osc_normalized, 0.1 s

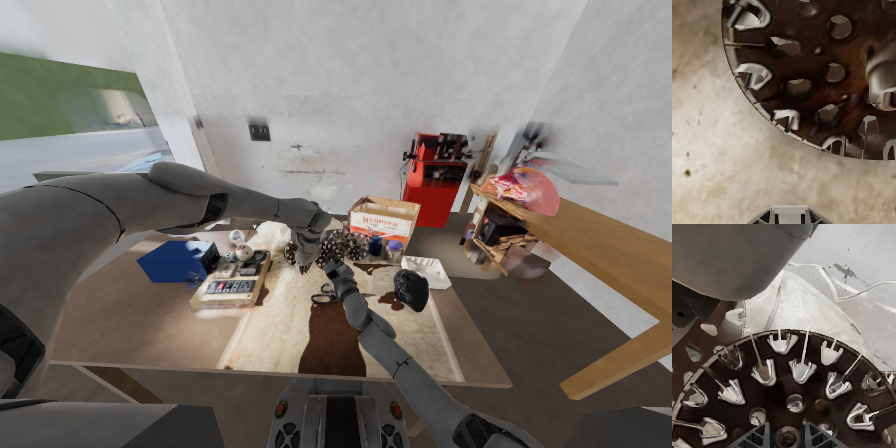R 514 49 76, 94 31 -17, 35 -77 54, 13. L 476 162 31, 22 21 -95, 71 -71 0, 11. Base. Camera -111 26 641, 85 0 -53, 0 -100 1

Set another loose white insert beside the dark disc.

[0.000, 0.000, 0.000, 0.000, 0.000, 0.000, 0.83, 0.007, -0.004, 0.003, -0.007, 0.000, 0.031, 0.90, 0.000, 0.000, 0.000]
